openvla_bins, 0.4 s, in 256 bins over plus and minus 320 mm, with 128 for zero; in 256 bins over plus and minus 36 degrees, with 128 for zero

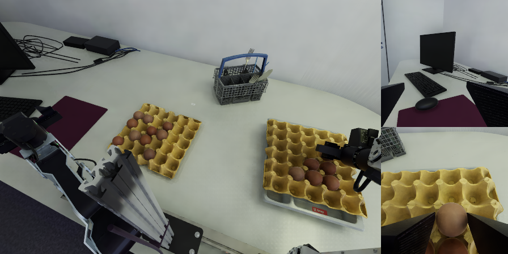R 459 80 571, 19 0 98, 95 25 -18, 44. L -514 -29 534, -76 -50 41, 65 -61 45, 88. Camera 627, 0 -62 -79

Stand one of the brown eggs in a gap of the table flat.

128 118 115 128 128 128 111 128 128 128 128 128 128 255
